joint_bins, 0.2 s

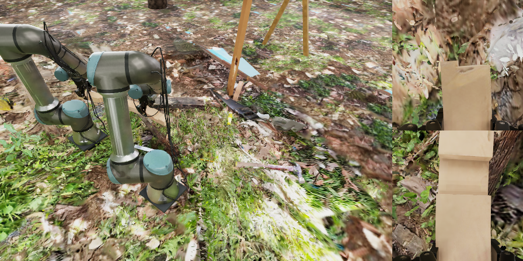R joints 130 -72 114 -137 -94 -54, 341 136 116, 11 1 -99, -99 -7 -11, 59. L joints 125 -94 142 -143 -93 107, 223 608 107, 11 1 -99, 94 31 11, 51. Camera -418 -825 1040, 59 45 -67, 61 -79 0

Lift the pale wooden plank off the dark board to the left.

129 132 126 130 128 130 54 130 136 129 122 127 131 33
